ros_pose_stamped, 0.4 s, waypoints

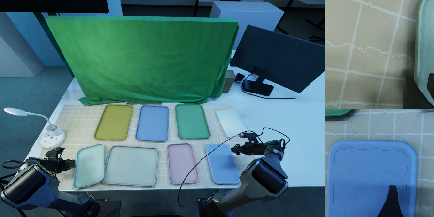R 281 -500 87, 35 19 -92, 5 -98 -18, 63. L 195 468 42, 27 -17 -95, 27 -93 24, 23. Camera -43 -36 870, 63 -2 -78, 0 -100 2
right_pose: {position: {x: 0.2808, y: -0.4999, z: 0.0866}, orientation: {x: -0.979, y: -0.009, z: -0.181, w: 0.094}}
right_gripper: {position: 0.0634}
left_pose: {position: {x: 0.1952, y: 0.4685, z: 0.0424}, orientation: {x: 0.975, y: 0.151, z: 0.122, w: 0.106}}
left_gripper: {position: 0.0227}

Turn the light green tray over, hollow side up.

right_gripper: {position: 0.0625}
left_pose: {position: {x: 0.1960, y: 0.4594, z: 0.0236}, orientation: {x: 0.975, y: 0.147, z: 0.120, w: 0.116}}
left_gripper: {position: 0.0228}
